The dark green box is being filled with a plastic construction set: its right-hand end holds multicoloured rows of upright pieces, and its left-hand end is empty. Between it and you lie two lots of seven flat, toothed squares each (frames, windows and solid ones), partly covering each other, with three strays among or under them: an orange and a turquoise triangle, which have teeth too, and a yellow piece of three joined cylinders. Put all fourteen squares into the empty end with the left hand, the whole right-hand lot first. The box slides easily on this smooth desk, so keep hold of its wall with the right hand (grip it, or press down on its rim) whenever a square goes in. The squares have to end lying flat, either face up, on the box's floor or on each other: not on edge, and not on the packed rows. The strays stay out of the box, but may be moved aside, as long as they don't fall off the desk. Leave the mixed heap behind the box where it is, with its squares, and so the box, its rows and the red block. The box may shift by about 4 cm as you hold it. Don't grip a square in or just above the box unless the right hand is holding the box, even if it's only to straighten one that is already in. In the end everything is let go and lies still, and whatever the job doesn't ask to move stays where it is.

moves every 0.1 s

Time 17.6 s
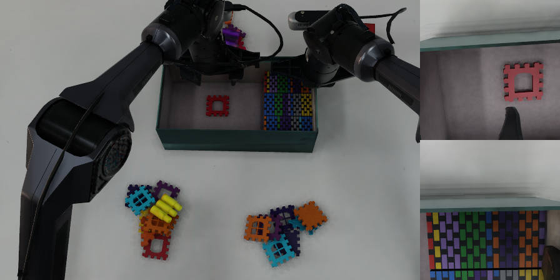C566 R530697362502597522600499493002 L485689361504600509599497487057

L547496434492532500500
L553498426492535500500
L554498423493535499505
L553497423494535498505
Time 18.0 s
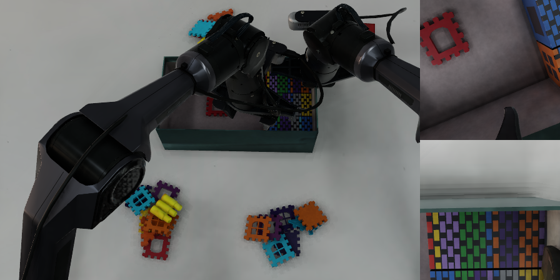C566 R530697362502597522600499493002 L501689339505600500587496452059

L551497424495535497500
L551497426495536496500
L549502426494535497500
L545504431495534497500
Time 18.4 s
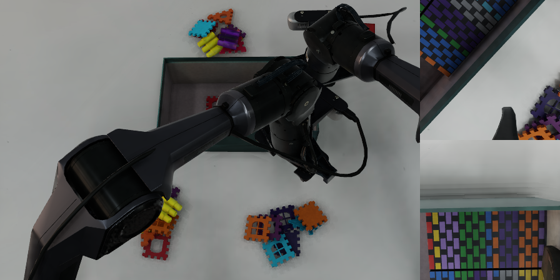C566 R530697363502597523600499494002 L517688317507600494562491422061

L532513447495524500500
L522522461495515502500
L513523476496507503500
L507520485497503502500
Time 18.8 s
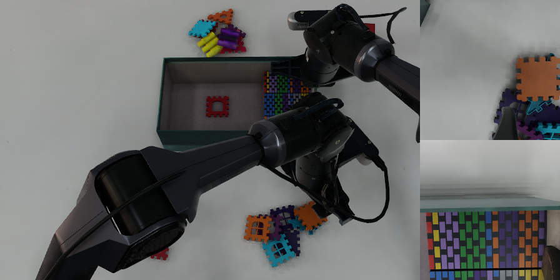C566 R530697363502597523600499494002 L523694306504599490548489413061

L505511491
L504504494
L504501494
L504501494
L504501494
L504501495
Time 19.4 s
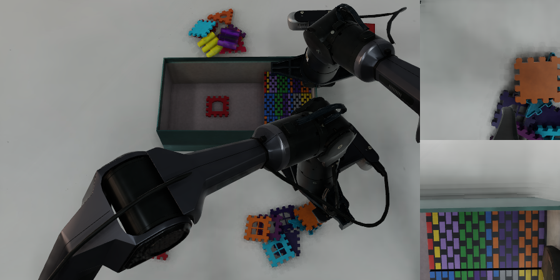C566 R530697363502597523600499494002 L524696305502599488548489413061

L503501495
L502501497
L500501498
hold
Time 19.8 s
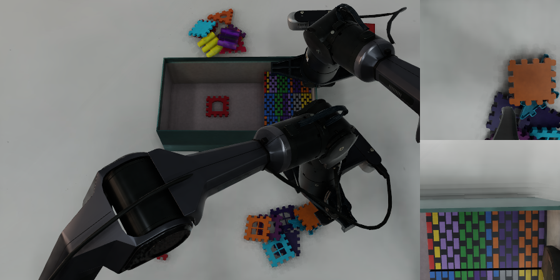C566 R530697363502597523600499494002 L524696304503599488548488413061

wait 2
L501512500498500502500
L502524501497500504500
L504535501496500506500
L504539501496500506500
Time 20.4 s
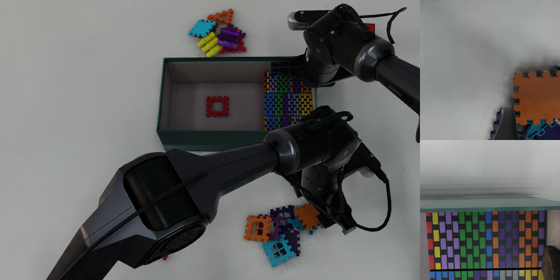C566 R530697363502597523600499494002 L525703304500599486548487413061

L503530501497500504500
L501520499498500504500
L501510499
L501505500
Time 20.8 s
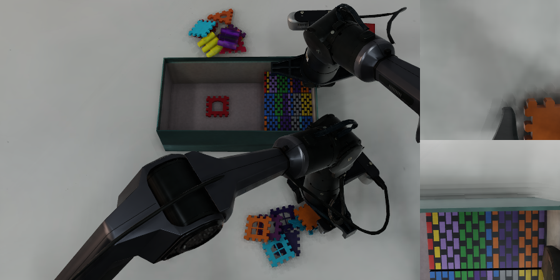C566 R530697363502597523600499494002 L526712304496598483549487413061

L500504499
L499505499
L499505499
L499505499
L498505499499500501473
L498504498499500501473
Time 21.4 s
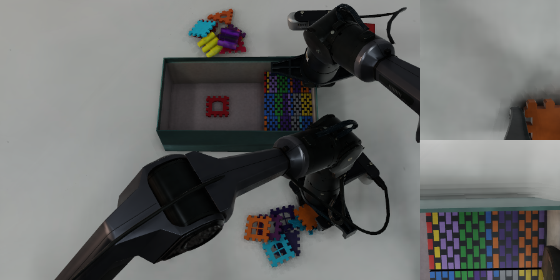C566 R530697363502597523600499494002 L526712304496598483548487413050

L498504498499500501484
L498504499499500501489
L498503499499500501489
L499503499499500501489
L499491500500499499490
L498478502501499498490
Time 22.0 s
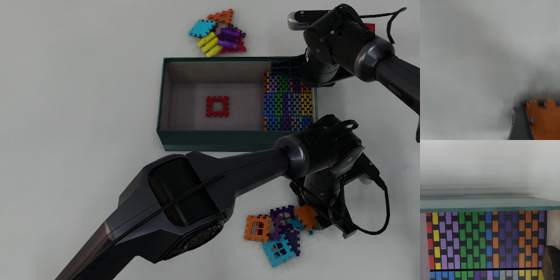C566 R530697363502597523600499494002 L526712304496598483549487414047

L494470504502489499490
L491462507504480500490
L491463509504477500490
L491469510504480500490
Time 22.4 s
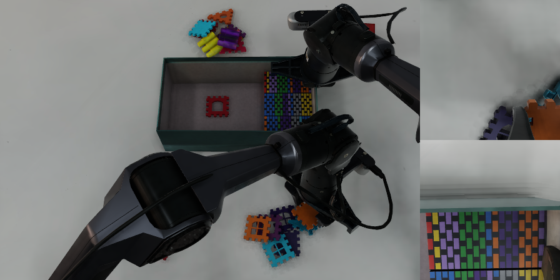C566 R530697363502597523600499494002 L524705303498599484563489423047

L493478510503488500490
L495484508503494500490
L496487507503498500490
L497487507
